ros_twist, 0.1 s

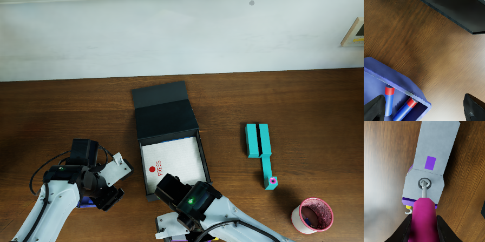R 185 -37 120, -1 -1 -100, 98 19 -1, 21. L 299 198 97, 15 -19 -97, -76 -65 1, 67. Camera 60 -7 941, 47 0 -88, -3 -100 -1

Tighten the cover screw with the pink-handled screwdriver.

right_twist: {linear: {x: 0.000, y: -0.004, z: -0.001}, angular: {x: -0.06, y: -0.01, z: -1.87}}
right_gripper: {position: 0.009}
left_twist: {linear: {x: 0.000, y: 0.000, z: 0.000}, angular: {x: 0.00, y: 0.00, z: 0.00}}
left_gripper: {position: 0.066}
